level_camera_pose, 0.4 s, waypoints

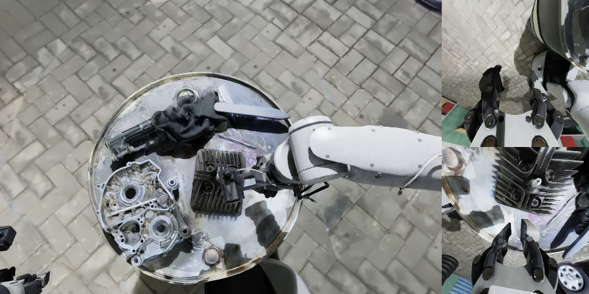R 77 681 120, -33 94 -5, -20 -1 98, 19. L -395 632 -90, -14 98 15, 98 12 17, 53. Camera 765, -1 96 29, 100 1 0
R519670280467594495480499598019 L401658227486598515598512517053

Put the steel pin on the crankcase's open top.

R522683280468594494480500598019 L401658227485598515598512517052
